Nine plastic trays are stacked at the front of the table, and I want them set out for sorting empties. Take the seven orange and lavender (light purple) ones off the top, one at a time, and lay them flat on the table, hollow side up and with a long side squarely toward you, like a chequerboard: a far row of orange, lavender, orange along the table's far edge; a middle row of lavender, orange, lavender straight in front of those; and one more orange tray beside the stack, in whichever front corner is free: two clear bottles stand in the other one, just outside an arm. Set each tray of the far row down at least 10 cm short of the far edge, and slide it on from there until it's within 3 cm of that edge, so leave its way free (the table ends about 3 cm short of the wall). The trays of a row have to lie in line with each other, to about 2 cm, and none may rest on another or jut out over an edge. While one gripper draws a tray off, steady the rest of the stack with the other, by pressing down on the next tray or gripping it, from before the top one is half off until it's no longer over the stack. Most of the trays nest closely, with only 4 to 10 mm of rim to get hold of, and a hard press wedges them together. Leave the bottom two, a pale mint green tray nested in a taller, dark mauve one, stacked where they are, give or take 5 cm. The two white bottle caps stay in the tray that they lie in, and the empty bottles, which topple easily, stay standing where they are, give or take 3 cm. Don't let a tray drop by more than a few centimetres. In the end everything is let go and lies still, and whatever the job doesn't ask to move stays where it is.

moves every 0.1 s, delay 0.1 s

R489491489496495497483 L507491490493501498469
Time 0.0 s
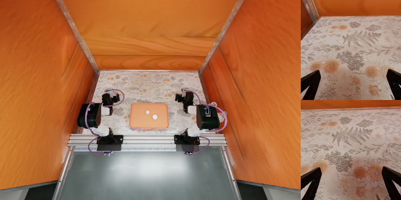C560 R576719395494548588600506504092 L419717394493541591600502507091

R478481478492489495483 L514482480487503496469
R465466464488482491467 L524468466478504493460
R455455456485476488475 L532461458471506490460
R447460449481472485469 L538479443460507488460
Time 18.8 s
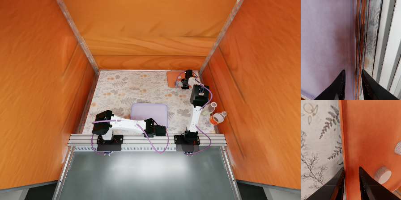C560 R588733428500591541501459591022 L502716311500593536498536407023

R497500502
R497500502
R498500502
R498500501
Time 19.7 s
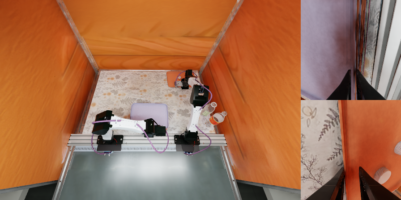C560 R588733429500591541502459591022 L502716311500593535498536407005

R498450488500502501500
R488438466495514502489
R479428448491526503489
R473431428487536505489
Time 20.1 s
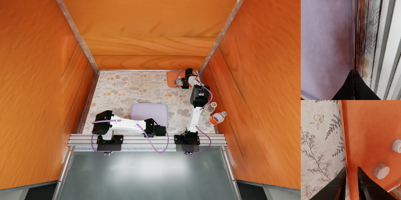C560 R585726425500593537508463592015 L502716310500594535498535406002

R474444415482542506495
R479463406479547509493
R481478399478550511500
R480489395478551514500
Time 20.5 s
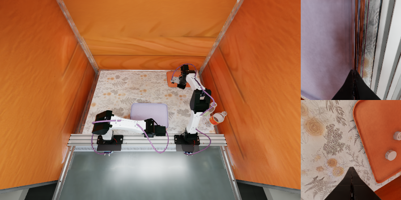C560 R571709403500597524549479585000 L502716310500594535498535406002

R477491396480551516500
R473491401483552518500
R470491404485552520500
R468492407486551521500
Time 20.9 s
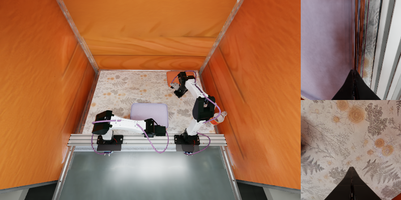C560 R562708375491599509584502554000 L502716310500594535498535406002

R467493409486550521500
R471494421487544519500
R475495432487539517500
R486497456490528511500
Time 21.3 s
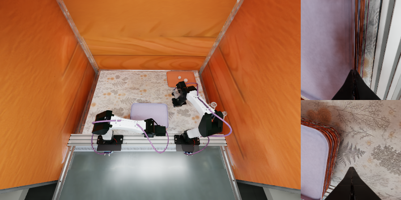C560 R553707354477597507596522519000 L502716310500594535498535406002

R495499473492517506500
R501501484495510503500
R503502486496505501500
R504502486497503500500
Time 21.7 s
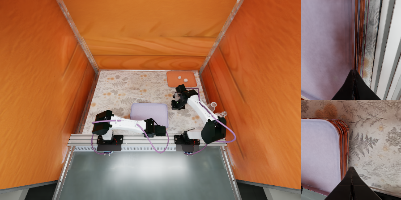C560 R549706348470595507595530499000 L502716310500594535498535406002

R505501488
R504501489
R503500492
R503501494
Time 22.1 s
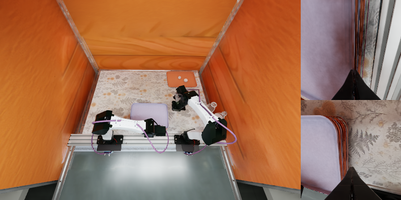C560 R550706346470595507595530498000 L502716310500594535498535406002

R502501497
R501501498
hold
hold
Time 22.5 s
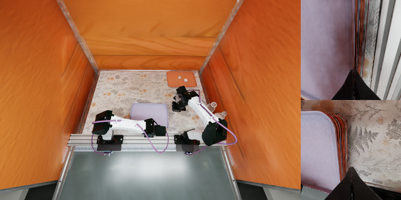C560 R550706345471595505596530497000 L502716310500594535498535406002

hold
L500491500502500500500
L500483501504500500500
L500477501505500500500
L500470501507500500500
L485473504505500500500
L471479504
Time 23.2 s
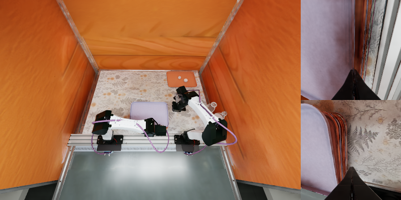C560 R550706345471595505596529497000 L501712312499592539499539408002

R488503498 L454483506500501500500
R475506495 L443482508499501499500
R458511492 L449483509
R449513495 L456486507498503499500
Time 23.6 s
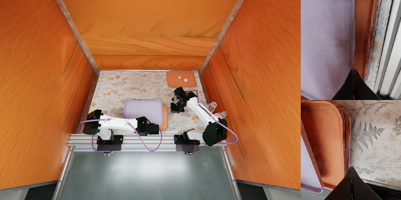C560 R544708340471596501596529501000 L486710315499592540502540408002

R454520502504505500500 L474490502498504500500
R462526509504507500500 L486493498498504501500
R476530513504508499500 L495494496498504500500
R482527515505507500500 L497495496498504500500
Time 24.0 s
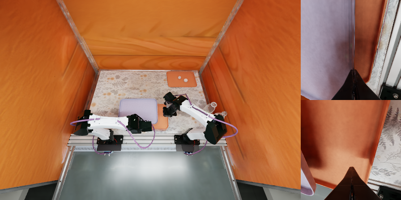C560 R533713335470596499596530502000 L480709316499592540501540408002

R487520515506505500500 L497495496498503500500
R490514514506504501500 L498494496498503500500
R492509513505503500500 L498494496498502499500
R494507513505503500500 L499495496
